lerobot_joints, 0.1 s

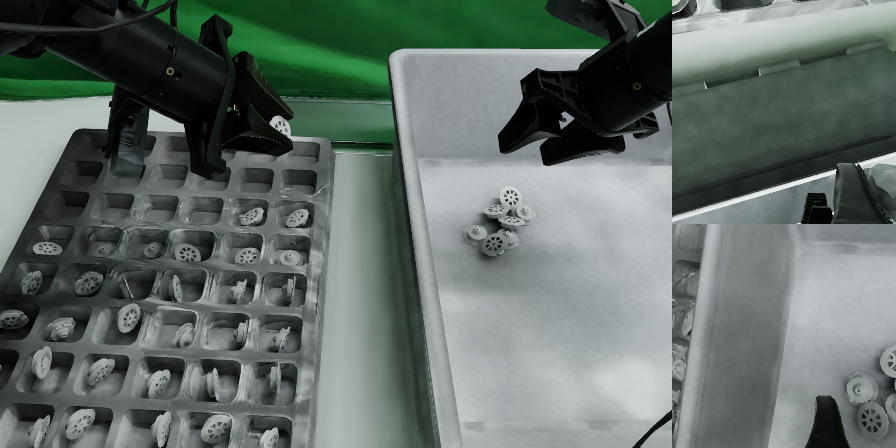R joints 7 115 -98 31 60 -12, 467 -147 134, 25 47 -85, 19 -88 -43, 47. L joints -10 112 -92 -46 56 -75, 446 92 163, 25 -66 -71, 96 6 28, 25. Camera 29 33 509, 66 1 -75, 2 -100 1
{"right_j1.pos": 7.2, "right_j2.pos": 115.1, "right_j3.pos": -98.1, "right_j4.pos": 31.2, "right_j5.pos": 59.7, "right_j6.pos": -12.1, "right_grip.pos": 48, "left_j1.pos": -10.4, "left_j2.pos": 112.2, "left_j3.pos": -92.0, "left_j4.pos": -46.2, "left_j5.pos": 55.9, "left_j6.pos": -75.1, "left_grip.pos": 25}

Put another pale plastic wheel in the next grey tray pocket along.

{"right_j1.pos": 9.3, "right_j2.pos": 118.0, "right_j3.pos": -102.8, "right_j4.pos": 21.4, "right_j5.pos": 61.2, "right_j6.pos": -3.2, "right_grip.pos": 48, "left_j1.pos": -8.0, "left_j2.pos": 114.3, "left_j3.pos": -95.0, "left_j4.pos": -38.5, "left_j5.pos": 58.4, "left_j6.pos": -83.4, "left_grip.pos": 4}
